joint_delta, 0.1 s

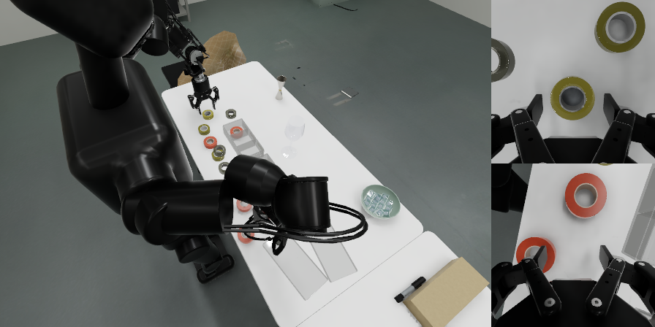R joints 94 -35 -53 104 50 -7 -17, 240 -199 37, -6 26 -96, 97 26 1, 76. L joints -87 43 62 -72 -55 -14 32, 308 383 39, 0 -17 -98, -100 1 0, 70. Camera 49 -468 846, 28 50 -82, 88 -48 0

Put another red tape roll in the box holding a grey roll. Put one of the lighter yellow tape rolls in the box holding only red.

R495461485508470548499501 L500500501500499500500501
